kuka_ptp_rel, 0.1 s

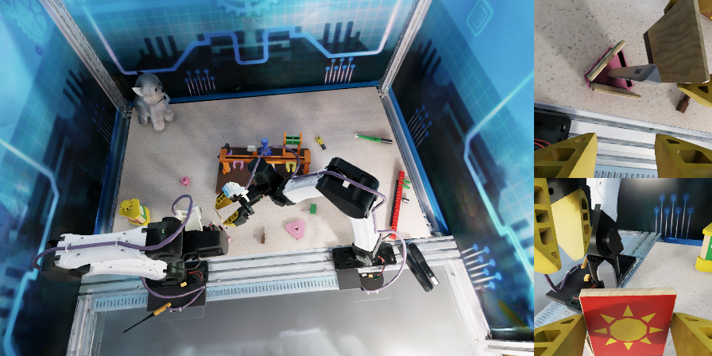R joints 53 111 53 38 -62 -14, 143 136 140, -45 88 -16, 89 45 -8, 51. L joints -90 49 50 -81 -22 -106, 64 172 163, 38 -16 -91, 25 -93 27, 34. Camera -185 9 982, 46 -2 -89, -9 -100 -2

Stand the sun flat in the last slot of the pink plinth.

R: PTP_REL {A1 0.12, A2 1.02, A3 0.11, A4 0.82, A5 -0.29, A6 0.27}
R: GRIP(10.2)
L: GRIP(34.7)
